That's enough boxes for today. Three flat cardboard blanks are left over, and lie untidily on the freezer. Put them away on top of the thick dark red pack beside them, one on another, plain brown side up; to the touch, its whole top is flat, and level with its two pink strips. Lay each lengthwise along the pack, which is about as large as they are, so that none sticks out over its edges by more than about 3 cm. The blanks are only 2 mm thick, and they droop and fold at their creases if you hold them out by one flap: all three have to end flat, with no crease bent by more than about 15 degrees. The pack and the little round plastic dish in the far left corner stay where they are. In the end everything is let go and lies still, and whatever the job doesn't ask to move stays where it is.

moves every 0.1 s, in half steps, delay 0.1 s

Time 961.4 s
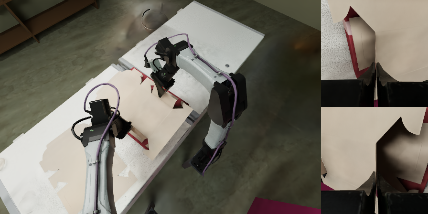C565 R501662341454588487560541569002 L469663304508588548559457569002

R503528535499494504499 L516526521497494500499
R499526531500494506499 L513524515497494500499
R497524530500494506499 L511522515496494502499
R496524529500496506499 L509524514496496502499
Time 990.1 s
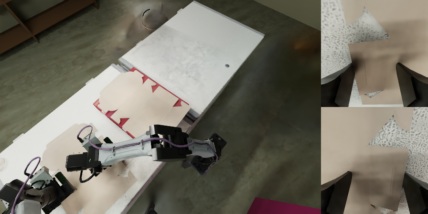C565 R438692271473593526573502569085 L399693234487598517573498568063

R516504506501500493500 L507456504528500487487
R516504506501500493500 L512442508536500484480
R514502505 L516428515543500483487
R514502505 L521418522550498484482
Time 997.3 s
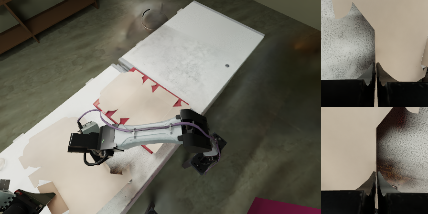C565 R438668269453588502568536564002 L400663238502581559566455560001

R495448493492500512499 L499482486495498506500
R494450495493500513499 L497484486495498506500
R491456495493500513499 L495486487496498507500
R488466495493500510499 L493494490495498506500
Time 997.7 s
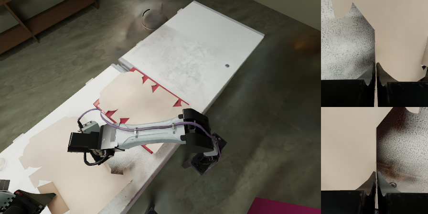C565 R440664269451587502568537564002 L401661238501581559566455560001

R488480495493500507499 L493502490496498504500
R488490495495500506499 L494508492
R490496496496500504499 L495508493
R491498498 L496506496
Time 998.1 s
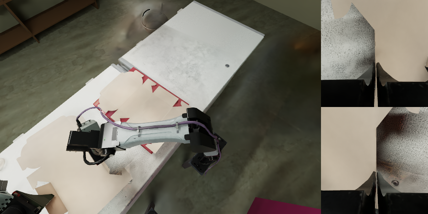C565 R439662268450587500567539564002 L401660237500582558567457561001

R493498499 L497506497
R494498500 L497506500
R493500502 L499504501
R496500502 L499504501
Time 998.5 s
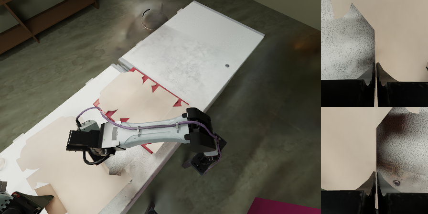C565 R439661268449586499566540563002 L400661236499582557567458562001

R496500502 L500504503
L501504501
L503504503
L503504503
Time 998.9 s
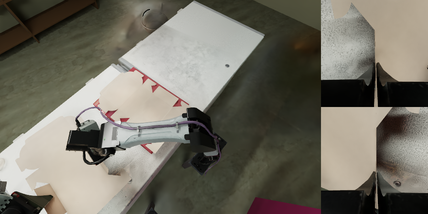C565 R438661268448586499566540563002 L400661236498582557567459562001

L503502503
L503500503
hold
R512494516 L516492515
R524486530 L530484530500498497500
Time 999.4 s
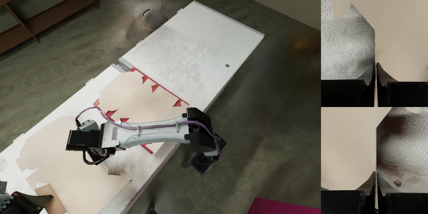C565 R438661268448586499566541563002 L400661236498582557567459562001

R543482550500498500499 L549478547
R557482568 L562472562
R560486568 L565474562500494497500
R558496567503494497499 L566484561500492497500
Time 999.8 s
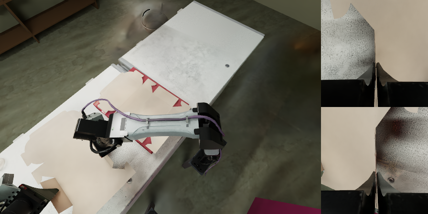C565 R445657276447585498566543562002 L407658244498582558567459561001

R558506567503492497499 L566492561498492496500
R558512564501492496499 L565498559500492494500
R558512567503494497499 L565498562500492494500
R558512567503492497499 L566498561498492496500
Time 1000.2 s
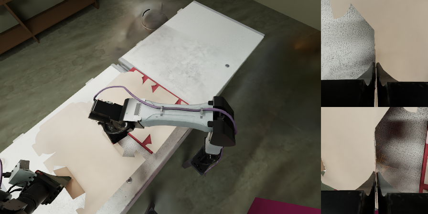C565 R454656287447585496565543563002 L416658254497582557566459563002

R555514564503492497499 L565496559498492496500
R557512565504492498499 L566496561500492497500
R558514564503492497499 L568498559498492496500
R556514560503492497499 L568498557498492496500
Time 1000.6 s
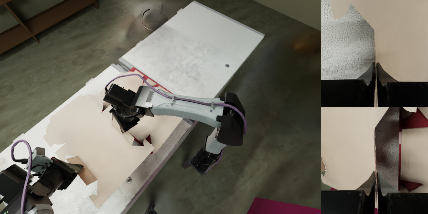C565 R464656299447585496564543564002 L427658266495582557565459564002

R557514563503492497499 L568498557498492496500
R558514561503490497498 L570500556500492494500
R556514557503490497498 L569502555498492493500
R558514558503490497498 L569502555498492493500
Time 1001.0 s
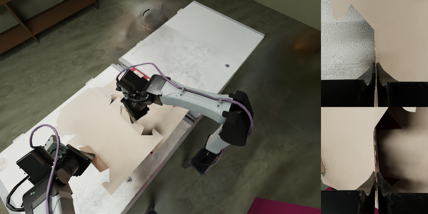C565 R472656309447585496563543564002 L435658275494581558564459565002

R558516558501490499498 L572502555497492494500
R556518557500490497498 L572504552497492494500
R558518558501490496498 L573508553495492493500
R558520558501488496498 L572512555495492493499
